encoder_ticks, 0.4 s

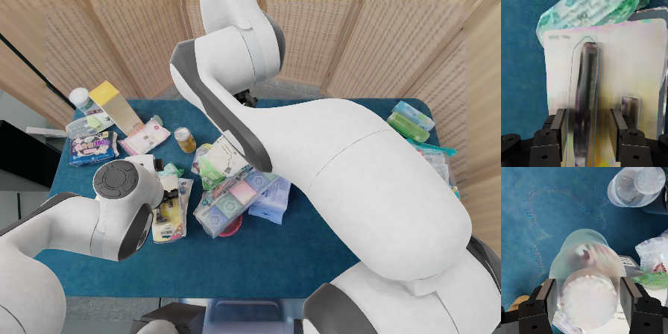R joints 19 35 14 -71 -9 105 32, 637 97 277, 1 -1 -100, -69 -72 1, 45. L joints 22 -13 -18 -163 12 158 -68, 389 303 126, 11 15 -98, 30 -95 -11, 31. Camera 244 12 848, 36 5 -93, 12 -99 -1
2265,2444,2203,1243,1948,3238,2408,45,2303,1901,1847,194,2181,3843,1276,31

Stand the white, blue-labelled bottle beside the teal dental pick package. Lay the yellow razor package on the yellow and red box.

2278,2459,2204,1380,1950,3114,2400,6,2287,1872,1872,198,2147,3810,1319,0
